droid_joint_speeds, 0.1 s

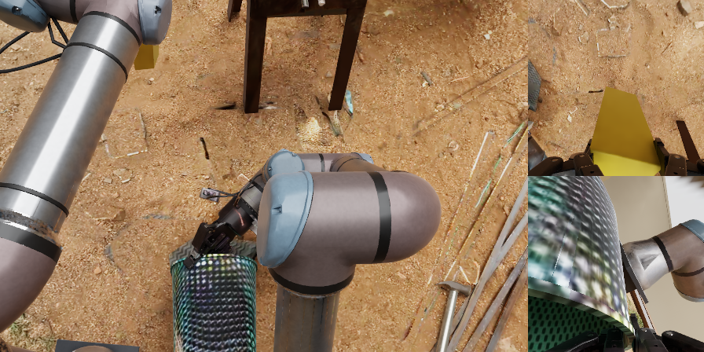R joints 97 -45 110 -75 -45 -57, 258 98 214, -77 63 -13, 17 41 90, 11. L joints 81 -71 80 -106 -103 65, 660 231 504, 9 -25 -96, 96 29 2, 60. Camera 152 16 1307, 28 -5 -96, 9 -99 8

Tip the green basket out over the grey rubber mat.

[0.03, 0.21, -0.30, 0.27, -0.02, 0.09, 1.00, 0.00, 0.00, 0.00, 0.00, 0.00, 0.00, 0.77]
